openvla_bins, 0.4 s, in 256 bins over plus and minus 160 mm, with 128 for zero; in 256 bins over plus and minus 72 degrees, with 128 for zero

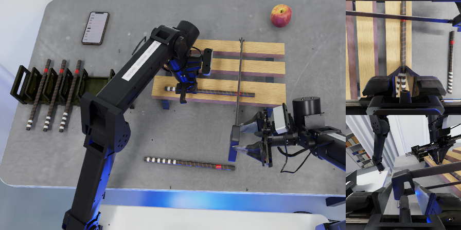R 168 63 777, -95 10 31, 14 -74 66, 56. L 64 -77 888, 38 43 82, -13 90 -41, 12. Camera 863, -9 -41 -91

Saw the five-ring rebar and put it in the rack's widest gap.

134 90 141 127 128 129 44 128 128 128 128 128 128 0
